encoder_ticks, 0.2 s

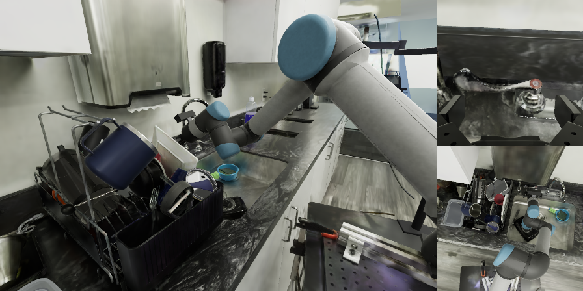R joints -194 -40 84 -186 -76 -11, 878 -13 119, 80 6 -60, 7 -100 0, 82. Camera 242 564 432, 54 -77 -35, -82 -57 -1
-155,1597,3006,-72,1184,1927,82

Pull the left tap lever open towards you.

-148,1617,2955,-42,1179,1932,82
